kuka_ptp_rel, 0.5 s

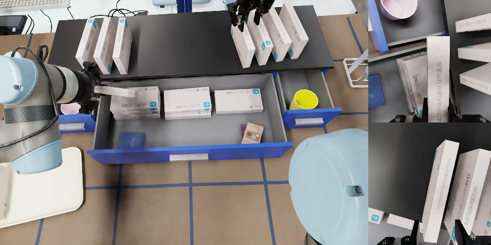R joints 96 -57 53 -88 -96 -14, 716 -194 291, 3 -8 -100, 35 -93 9, 45. L joints -86 -86 -120 -34 82 -77, 548 236 243, 48 -10 -87, 85 -18 49, 22. Camera 177 -20 808, 41 4 -91, -2 -100 -5

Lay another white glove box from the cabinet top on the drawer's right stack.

R: PTP_REL {A1 -0.61, A2 2.20, A3 -3.02, A4 1.54, A5 1.35, A6 2.93}
R: GRIP(44.9)
L: PTP_REL {A1 -3.12, A2 -3.73, A3 -0.79, A4 6.70, A5 3.40, A6 -6.07}
L: GRIP(10.1)
